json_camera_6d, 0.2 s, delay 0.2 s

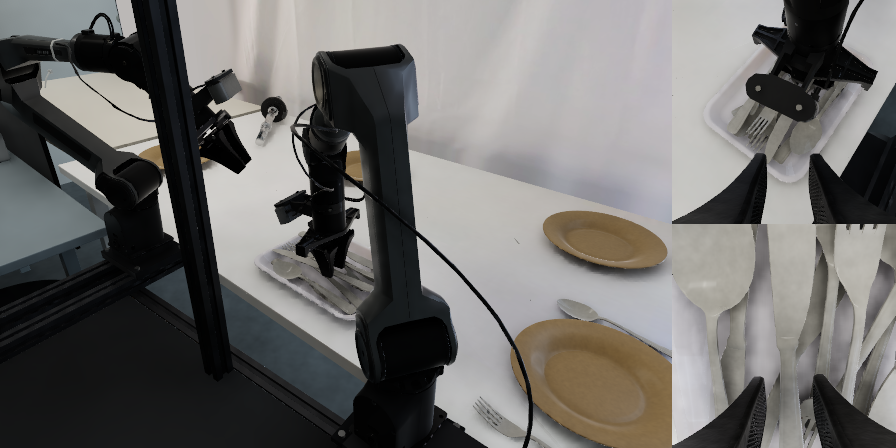R -7 73 823, 6 89 44, 57 -40 72, 28. L -164 -108 782, 67 68 29, -13 49 -86, 25. Camera 510, 0 -87 -49
{"right": {"position": [-0.007, 0.073, 0.823], "rotation": [-0.820, -0.209, 0.533, 0.569, -0.395, 0.721], "gripper": 0.028}, "left": {"position": [-0.164, -0.108, 0.782], "rotation": [0.728, -0.541, -0.422, -0.133, 0.492, -0.861], "gripper": 0.025}}

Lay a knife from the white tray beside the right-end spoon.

{"right": {"position": [-0.007, 0.084, 0.827], "rotation": [-0.816, -0.214, 0.537, 0.575, -0.397, 0.716], "gripper": 0.027}, "left": {"position": [-0.164, -0.108, 0.782], "rotation": [0.728, -0.541, -0.421, -0.133, 0.491, -0.861], "gripper": 0.025}}
